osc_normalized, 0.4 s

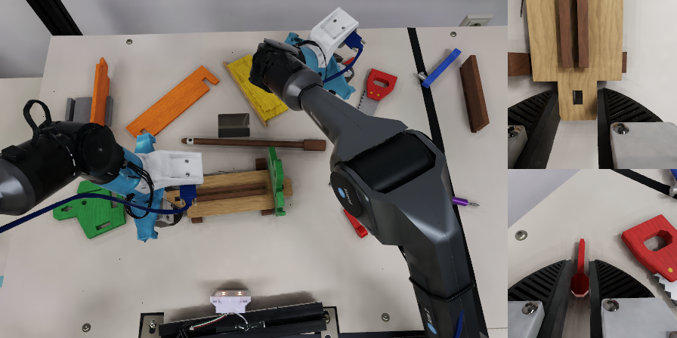R 540 -223 17, 46 -62 -64, -80 -60 1, 16. L 269 100 18, 1 -25 -97, -100 -8 2, 32. Camera 105 -31 619, 34 -1 -94, -3 -100 0

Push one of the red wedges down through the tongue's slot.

[0.005, -0.011, 0.133, -0.003, -0.003, -0.003, 1.00, 0.000, 0.000, 0.000, 0.000, 0.000, 0.000, 1.00]
